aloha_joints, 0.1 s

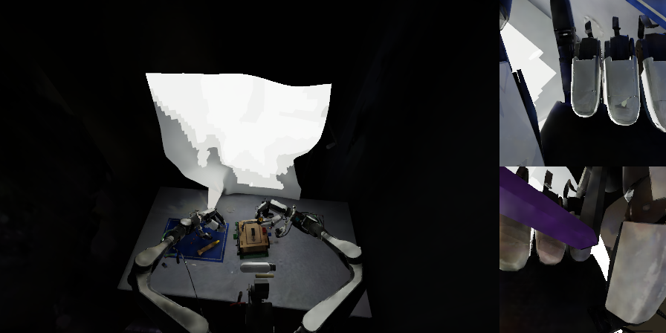R joints -34 -72 89 -33 58 47, 429 -44 250, -51 73 44, -84 -54 -7, 23, tips 43 97 69, 47 47 75, 26 76 6, 41 75 -7, 54 72 -21. L joints 35 -63 87 86 -11 -89, 482 140 85, -6 -99 -11, 87 0 -49, 36, tips 45 -102 69, 44 -40 71, 25 -71 7, 30 -78 -18, 50 -69 -22. Camera -42 23 1209, 64 -3 -77, -3 -100 1
[0.610, -1.107, 1.527, 1.506, -0.199, -1.555, 0.38, 0.045, -0.102, 0.069, 0.044, -0.040, 0.071, 0.025, -0.071, 0.007, 0.030, -0.078, -0.018, 0.050, -0.069, -0.022, -0.599, -1.248, 1.559, -0.577, 1.013, 0.829, 0.24, 0.043, 0.097, 0.069, 0.047, 0.047, 0.075, 0.026, 0.076, 0.006, 0.041, 0.075, -0.007, 0.054, 0.072, -0.021]

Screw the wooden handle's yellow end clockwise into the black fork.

[0.664, -1.034, 1.407, 1.520, -0.002, -1.523, 0.45, 0.045, -0.101, 0.069, 0.044, -0.040, 0.071, 0.025, -0.071, 0.007, 0.030, -0.078, -0.018, 0.050, -0.069, -0.022, -0.599, -1.248, 1.559, -0.577, 1.013, 0.829, 0.00, 0.043, 0.097, 0.069, 0.047, 0.047, 0.075, 0.026, 0.076, 0.006, 0.041, 0.075, -0.007, 0.054, 0.072, -0.021]
